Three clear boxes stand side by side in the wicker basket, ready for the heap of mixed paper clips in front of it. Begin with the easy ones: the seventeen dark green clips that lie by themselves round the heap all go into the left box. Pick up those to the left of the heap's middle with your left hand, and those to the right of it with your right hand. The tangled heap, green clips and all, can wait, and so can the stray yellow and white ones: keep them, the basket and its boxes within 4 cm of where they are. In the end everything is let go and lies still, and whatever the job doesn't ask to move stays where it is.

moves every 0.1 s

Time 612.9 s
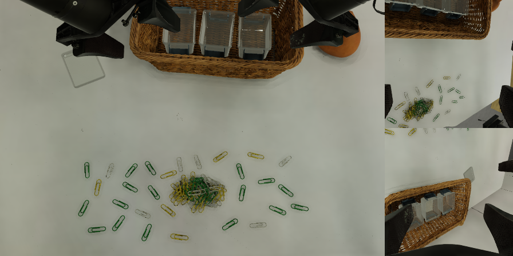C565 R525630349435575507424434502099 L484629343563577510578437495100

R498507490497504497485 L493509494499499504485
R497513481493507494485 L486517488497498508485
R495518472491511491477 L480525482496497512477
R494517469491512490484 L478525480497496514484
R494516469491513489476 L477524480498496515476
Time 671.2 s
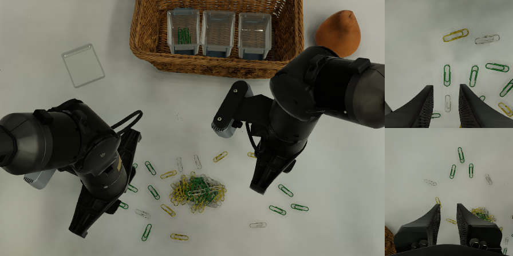C565 R530662312502600500453501412022 L468673300499600500543500590023

R499514481498491500500
R499512484499493500500
R499512490499496500500
R499513493
R499513496
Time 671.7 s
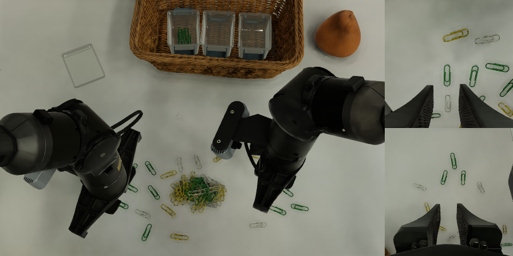C565 R529665308502600499459499409022 L468673300499600500543500590023

R500514495
R500515495
R501515494
R501515495
R501512496
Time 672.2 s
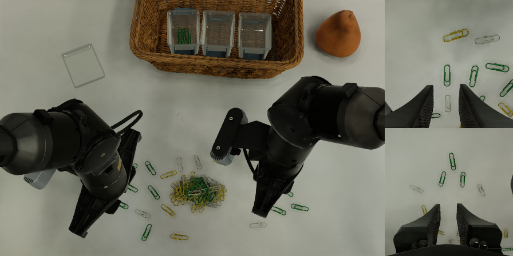C565 R529668307501600499459500409022 L468673300499600500543500590023

R501509496
R501507496
R501507496
R501507496
R501507496
R501505497
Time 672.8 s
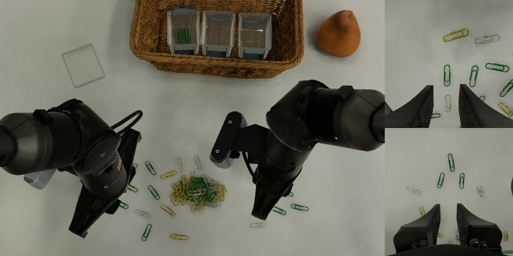C565 R529670306502600498460499408022 L468673300499600500543500590023

R501503498
hold
hold
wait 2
R504505493
R508511485
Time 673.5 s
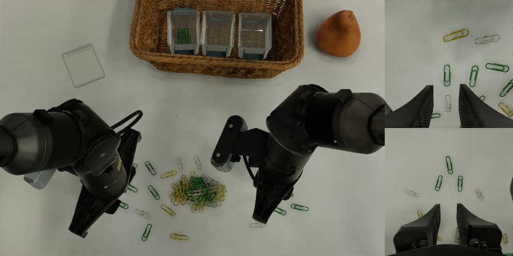C565 R530671305502600498460499409022 L468673300499600500543500590023

R509516481
R509518481
R505518489 L500509500
R502518495 L500518500
R500515499 L501523501
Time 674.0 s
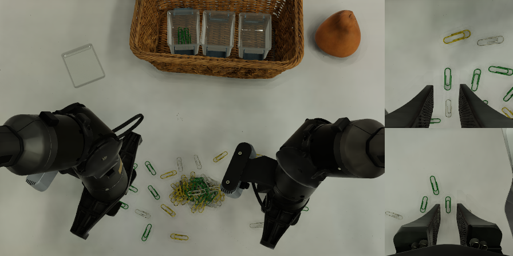C565 R533679298502600497459498409022 L468676300499600500543501590023

R500511501 L501522501
R500507501 L501516501
R500505501 L500511500
R501503501 L500507500
R501502501 L500505500
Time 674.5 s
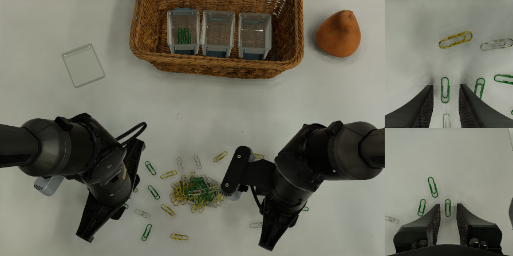C565 R533682298502600498459499409022 L469682300500600500544500590023

R501501501501499500478 L500502500500499500477
R501500501501499500478 L500500500500499500477
R501499500500499500491 L499499499500499500491
R502499500500499499495 L499498499500499500495
R501491501500499499495 L500491500500499500495
R501483501500499499495 L500483501500499500495
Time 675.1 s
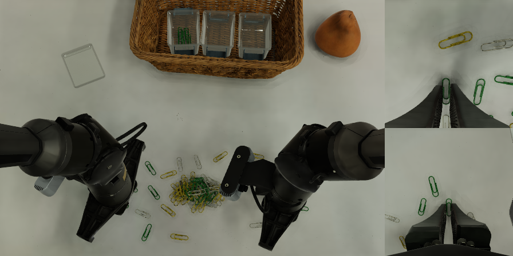C565 R533681298502600498459499409006 L469681300500600500543500590007

R499476504 L500476504
R496471508 L502472507
R495478509 L504478507
R497486506 L503486505
R498491504 L502492503
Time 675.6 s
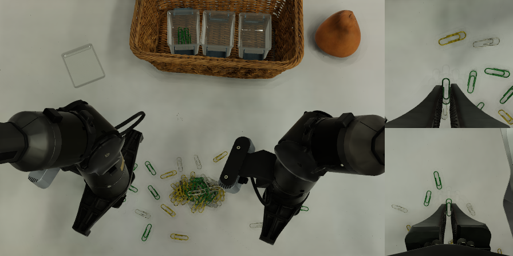C565 R532675299503600498459499409006 L468675301499600500543501590007

R498493504 L502493503
R498493504 L503493503
R498493504 L503493503
R498494504 L503495503
R499497502 L502497502
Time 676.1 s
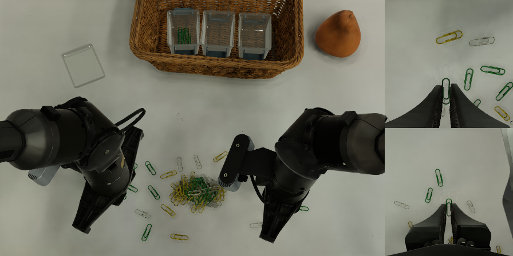C565 R532674300502600499460500408006 L469674302499600500543500590007

R499498501
hold
hold
hold
hold
R495494511502505501495
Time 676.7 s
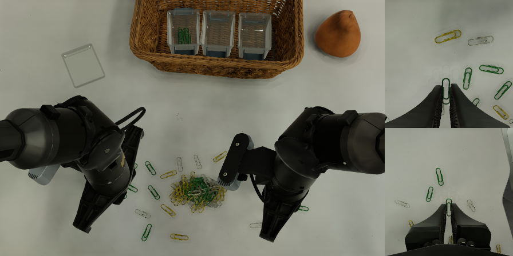C565 R532673300502600499460500408006 L469674302499600500543500590007

R491488521504510502495
R486483530505514502495
R486481534506516502495
R486481536506517502495
R488483535505517502495
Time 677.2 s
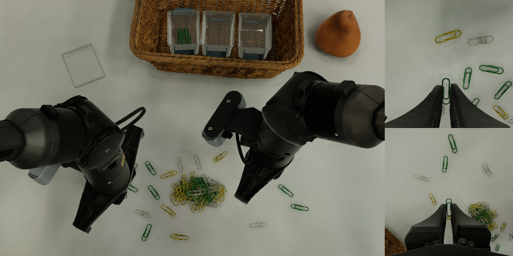C565 R525665313497600507444505418006 L469674302499600500543500590007

R488486535504517502495
R488487535504517501495
R487488536504517502495
R487489537505517502495
R486490537505517503495
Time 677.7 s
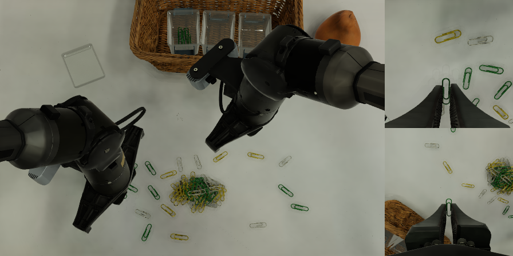C565 R518658328495599515426507433006 L469674302499600500543500590007

R486491538505517503495
R486492538504516503495
R486494539504516504495
R486496539504516504495
R485497539504517504495
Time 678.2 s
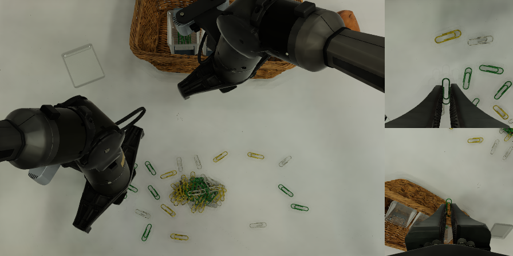C565 R511653343493597524413506452006 L469674302499600500543500590007

R485498540504517505495
R485499540504517505495
R485501541504516505495
R485502541504516505495
R485503540504516506495
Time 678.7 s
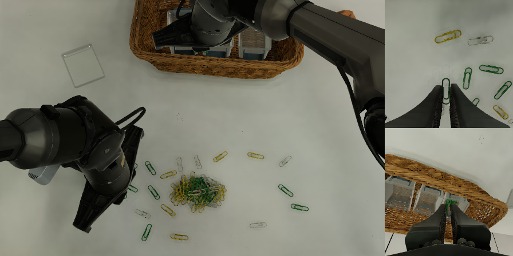C565 R503651360491594532404500472007 L469674302499600500543500590007

R486507540502516506495
R486511540500516506495
R487513539499516505495
R490524531498512503495
R493534523498508502495
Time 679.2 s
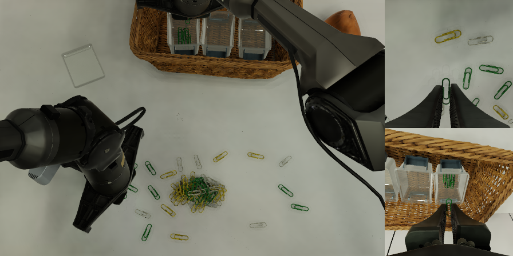C565 R497655376491593536401494491007 L469674302499600500543500590007

R496541517498505501495
R497543515498503501495
R498536513 L498494511502505500495
R497530511 L497488522504509500495
R498517507 L496483531505513501495
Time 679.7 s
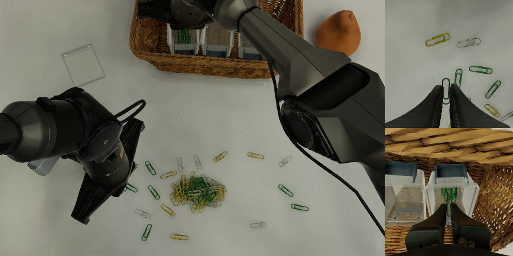C565 R496669381491594534400493495007 L469672304500600502545498589007

R499508503 L495481536506515501495
R501492496500500500514 L493481537506516502495
R503480490500500500511 L492482538507516503495
R504468486500500500507 L492482538507516503495
R502461485 L493483538507516504495
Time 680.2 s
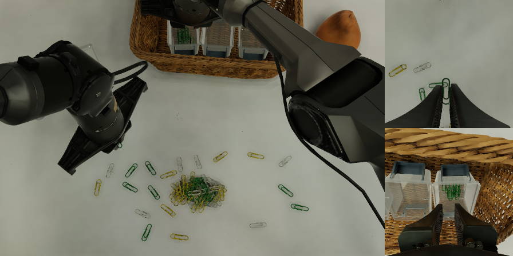C565 R498664379492594534400493495016 L467663322501599512563490577007

R510466483500496499500 L493485539506517504495
R520475479497493496500 L493487540506517505495
R525483478496491495500 L493490538505516505495
R530491479496489495507 L495491538505516506495
R536496479495488495507 L497491540505516506495
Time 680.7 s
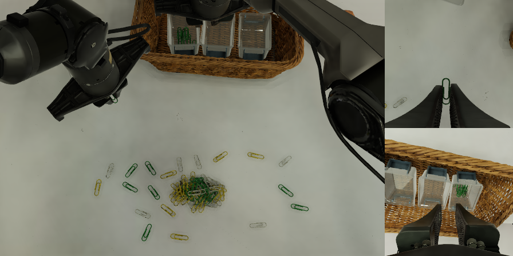C565 R506653370494596528401498484020 L466657338501598521578486561007

R537498481496488495500 L497492540505516506495
R534500478496488495500 L502494540506516506495
R531502474496487496500 L506495539506516506495
R529503473496487496500 L509497538505515506495
R524504469496487497500 L515498536505515507495
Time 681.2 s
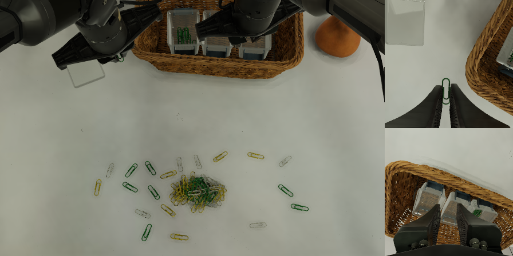C565 R521652359496598520406503467022 L469653355501596529589486543007

R520506465496487497500 L520499534506515507495
R517506464496487497500 L522500532506515507495
R513508462496487497500 L530502528505516507495
R510509461496487497500 L534503525505516508495
R508510461496488498500 L536504522504516508495
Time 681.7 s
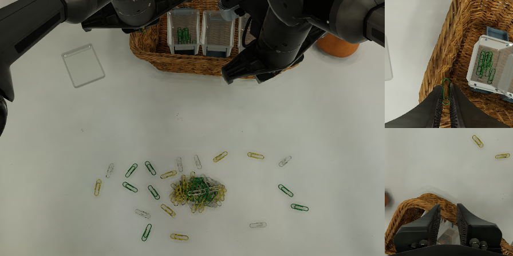C565 R529654344499599512413505451022 L479652368500593536597491524007

R506512459496487498500 L537508520503516508495
R504513458495487498500 L537511520501516508495
R503513461496487498500 L535513518500515508495
R503512465496489499500 L523523516500511506495
R503512468496489499500 L512533515500507504495
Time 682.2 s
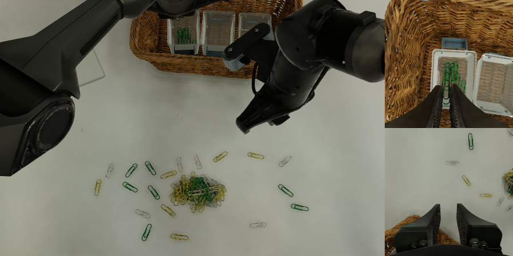C565 R532658328501600505423504437022 L492656377499593538600498506007

R503512471497490499500 L505538514500503503495
R502513472497491500500 L502539515
R502513475497492500500 L502532515
R502512478497493500500 L500525515
R501512480497493500500 L500513511
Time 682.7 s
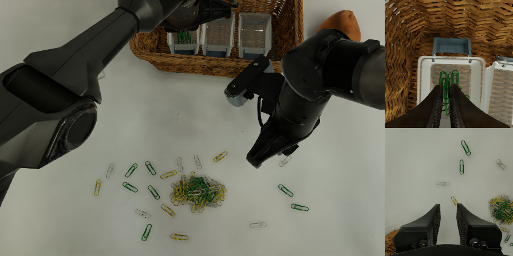C565 R534662318502600500430501428022 L492670380498594535600501505007

R501512482498494500500 L501504507
R500513485498495500500 L502489500502502500514
R500513487499496500500 L502478495502501500511
R500513490 L501467488501500499507
R500515492 L500461482501498499500
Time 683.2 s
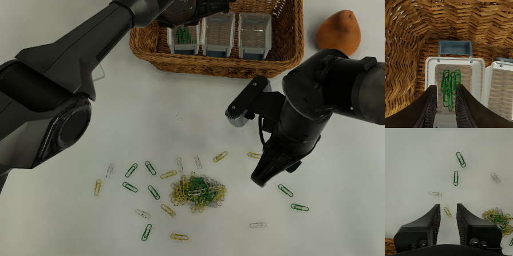C565 R534666313502600498434500425022 L491664379498593536600500505017

R499514494 L501465479500498499500
R499515495 L499476470497493497500
R500516495 L496485463495488496500
R500516495 L495492463495487495500
R500512495 L495497463495486494507
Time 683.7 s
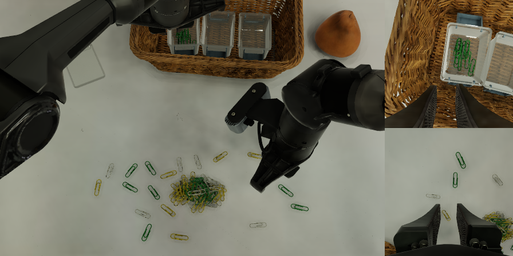C565 R534669313501600499435500424022 L488655366497595531599498517018

R500509495 L496500463496486493507
R501508495 L495503462496485493500
R501508495 L495504461495484493500
R501507496 L494505461495484494500
R501506497 L494505461495484494500
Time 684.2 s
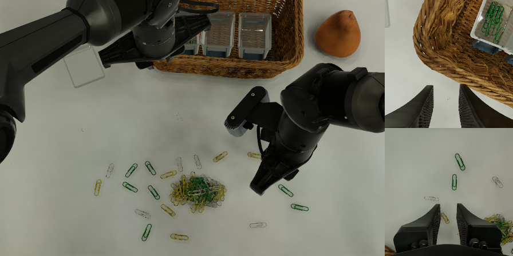C565 R534670312501600498435500424022 L484655350497597523592494538023

R500503498 L494507460495484494500
R500502499 L494508460495484495500
L494509460495483495500
L494509461495483495500
L494509461495483496500
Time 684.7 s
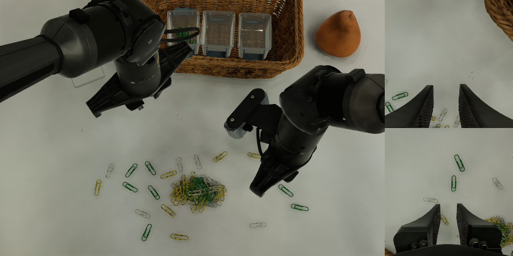C565 R534671312502600498435500424022 L479658334498599514580494559023

L493510461495483496500
L493511460495483497500
L493512460495483497500
L493514461494483497500
L493514462494484497500
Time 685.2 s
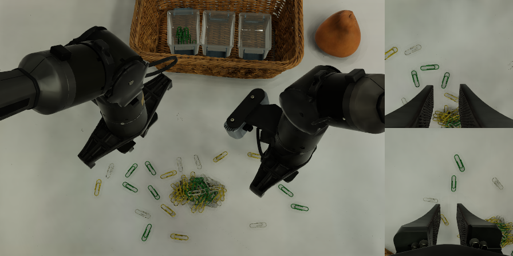C565 R534671312502600498435500424022 L475661319498600506565497576023

L496510474496489498500
L497511478497490499500
L497513480498491499500
L497514480498491499500
L498512483498493499500
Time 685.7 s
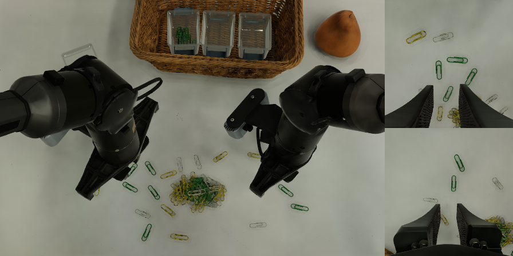C565 R534671312502600498435500424022 L473666309499600500552501585023

L500511489499496499500
L501511493
L501512495
L500513495
L500514494
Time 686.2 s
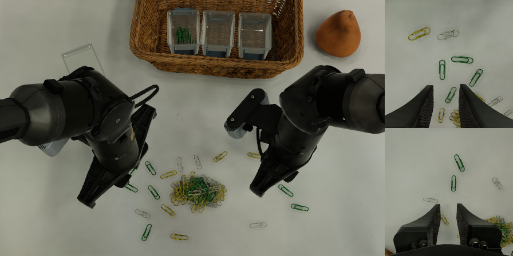C565 R534671312502600498435500424022 L473669308500600501550499586023

L499515493
L499514493
L499512494
L500509495
L499508495
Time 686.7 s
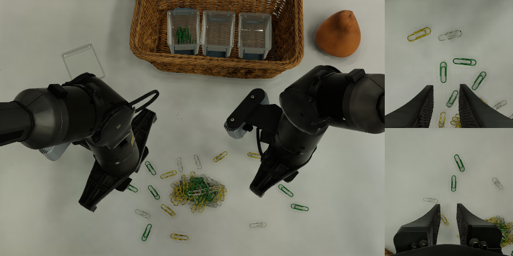C565 R534671312502600498435500424022 L473671308501600501550499586023

L499507495
L499507495
L499507495
L499505495
L500503497
hold
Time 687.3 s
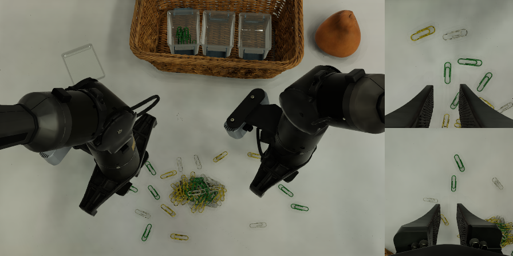C565 R534671312502600498435500424022 L472672306500600500550500586023

hold
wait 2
R504505494
R507510488
R509516485500501500500
R507518487
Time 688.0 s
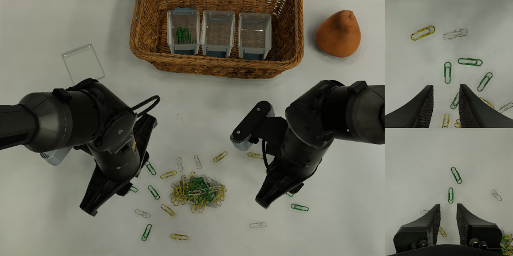C565 R537675308502600497434499424022 L473673306500600500550500586023

R503518492 L500509500
R501518496 L501519500
R499514499 L501523501
R499510501 L501522501
R499506502 L501515502
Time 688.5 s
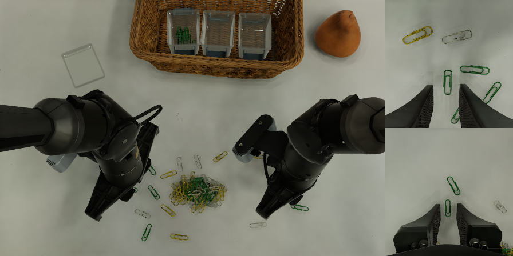C565 R537681306501600497433499425022 L473680306500600500550500587023

R500505501 L501511502
R500503501 L500506501
L500505501
R500501500501499500478 L500502501500500500477
R500500500501499500478 L499500501500500500477
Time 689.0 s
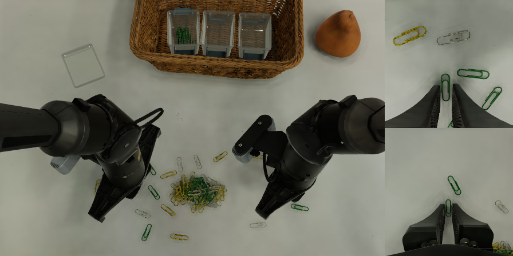C565 R537682306501600498434499425010 L473682307501600501550499587010

R500500500500499500491 L498499500500500500491
R501499500500499500495 L498498499500500501495
R500491500500499500495 L498490500500500501495
R500483501500500500495 L498482501500500501495
R498476504 L499475504
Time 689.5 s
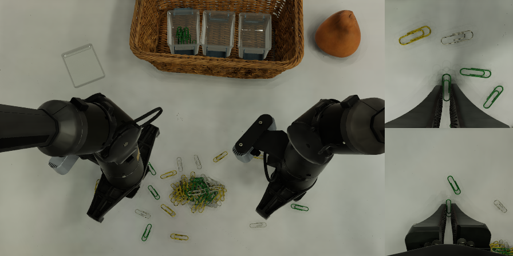C565 R537680306501600498433499425006 L473680306500600500549500587007

R496471507 L502471508
R495478508 L503478509
R496485506 L502485507
R497491504 L501491505
R497493503 L500492505
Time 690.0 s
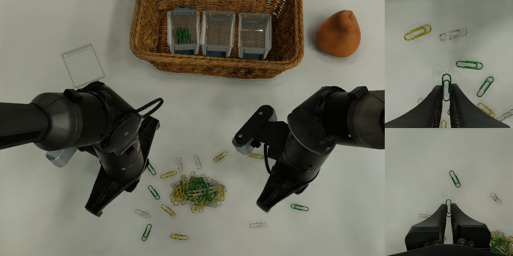C565 R537675307502600497434499425006 L473676307499600499549501587007

R497493504 L501492505
R497493504 L501492505
R497494503 L501494505
R498496502 L500496503
R499498501 L500498502
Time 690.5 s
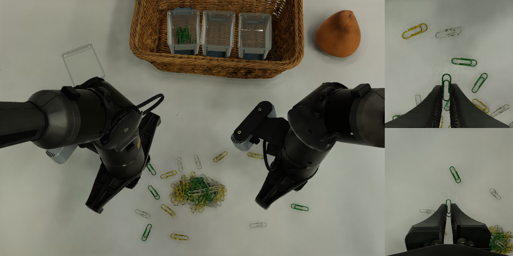C565 R536674308501600498434499425006 L474674308500600500549500587007

hold
hold
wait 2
R495493509502503500495
R489487519504507501495
R483481528505511502495
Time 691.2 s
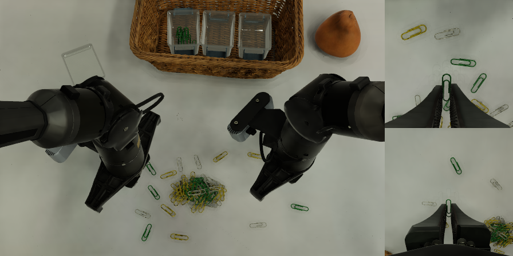C565 R534671312500600500430500428006 L474674308500600500550500587007

R481479531506512502495
R482480531506512501495
R483483531505512501495
R483485531505513501495
R483487530505512501495
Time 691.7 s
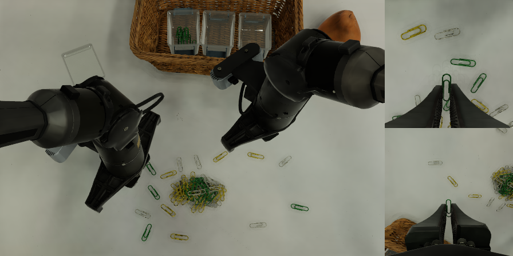C565 R526662324496599509420502440006 L474674308500600500550500587007

R482488531505512501495
R482489532504512501495
R481490533504513502495
R481491533505513502495
R481492534505513502495
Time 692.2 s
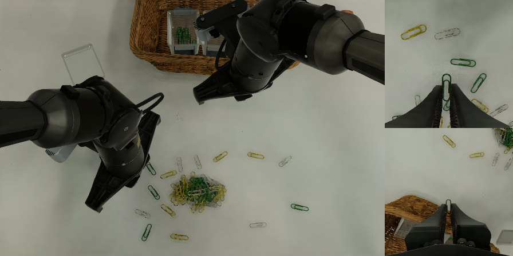C565 R518655338494598517410502456006 L474674308500600500550500587007

R480494535505512502495
R480496535505512503495
R479498535505512503495
R479499536505512503495
R479500536505512504495
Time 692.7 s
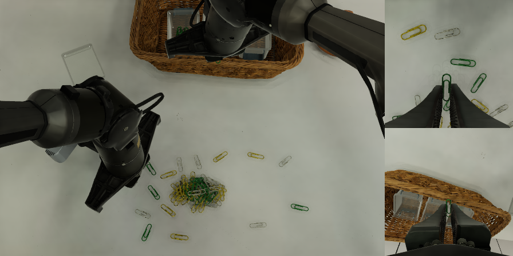C565 R508652355492596527403499474006 L474674308500600500550500587007

R479502536504512504495
R479504536503512504495
R480508536501512503495
R481512536500512503495
R487524530499510501495
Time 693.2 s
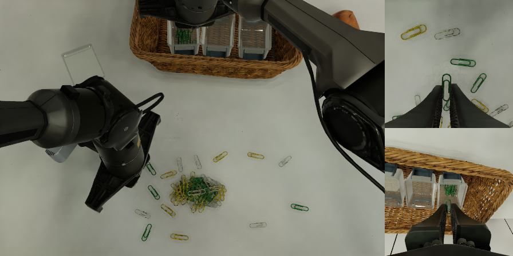C565 R497653370490594532401493489006 L474674308500600500550500587007

R493535524499508501495
R497542518498505500495
R500543516499503499495
R500535515
R499528513
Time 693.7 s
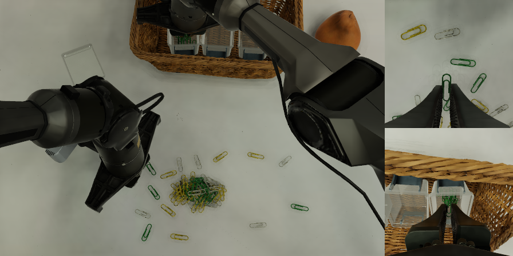C565 R496667375493595530400494494006 L474674308500600500550500587007

R498516509 L497494511502505500495
R499507506 L495487522504509500495
R501491500501501501514 L493481532505513500495
R502478495501501501511 L492478536506515501495
R504467490501500501507 L492478538507516502495
